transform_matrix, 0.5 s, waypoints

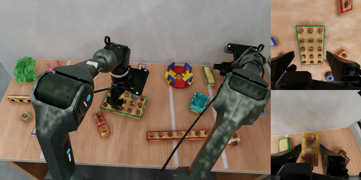R 488 -387 27, 50 -6 -87, -14 -99 0, 54. L 328 43 56, 0 -2 -100, -97 23 -1, 99. Camera -112 -31 712, 58 3 -81, 6 -100 0
right matrix: 0.858 -0.136 0.496 0.488 -0.120 -0.991 -0.065 -0.387 0.500 -0.004 -0.866 0.027; gripper: 0.054
left matrix: -0.235 -0.972 0.003 0.328 -0.972 0.235 -0.017 0.043 0.016 -0.007 -1.000 0.056; gripper: 0.099

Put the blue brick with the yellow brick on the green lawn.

right matrix: 0.854 -0.137 0.503 0.491 -0.117 -0.991 -0.070 -0.388 0.507 0.001 -0.862 0.028; gripper: 0.000
left matrix: -0.235 -0.972 0.003 0.328 -0.972 0.235 -0.017 0.042 0.016 -0.007 -1.000 0.055; gripper: 0.100
